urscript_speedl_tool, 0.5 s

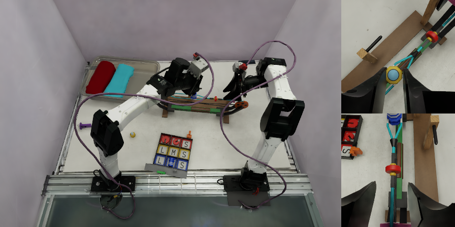R 243 733 535, -92 39 8, 13 9 99, 43. L 101 695 547, 68 52 52, 62 -1 -79, 21. Camera 944, -2 86 51, 100 2 0

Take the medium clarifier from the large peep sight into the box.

speedl(in_tool([0.000, 0.000, 0.000, 0.00, 0.00, 0.00]), a=5) # right
rq_move(120) # right
speedl(in_tool([-0.001, -0.001, 0.001, 0.01, 0.00, 0.01]), a=5) # left
rq_move(209) # left
